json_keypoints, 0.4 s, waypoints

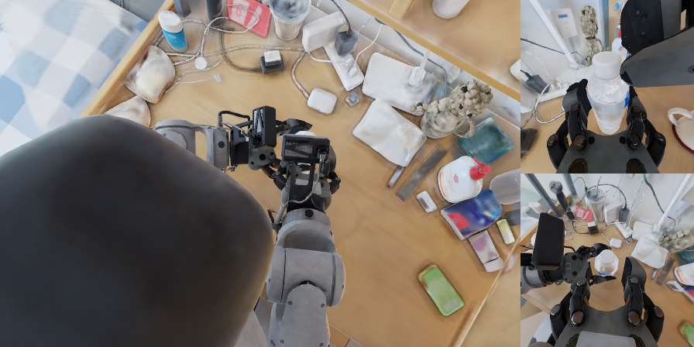R 362 -41 211, 76 40 -52, 47 -88 0, 56. L 385 -36 140, 57 -82 -9, -82 -57 0, 64. Camera 163 -72 1056, 14 9 -99, 54 -84 0
{"right": {"points": [271.2, -88.3, 273.3, 344.3, -7.1, 210.8, 379.7, -74.2, 211.2]}, "left": {"points": [316.3, 61.5, 150.1, 350.5, -60.4, 139.4, 419.1, -12.4, 139.7]}}

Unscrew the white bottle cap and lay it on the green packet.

{"right": {"points": [289.7, -77.3, 264.9, 372.2, -13.5, 202.7, 389.1, -45.5, 202.9]}, "left": {"points": [316.4, 61.6, 150.0, 358.1, -55.1, 139.4, 411.5, -17.7, 139.6]}}
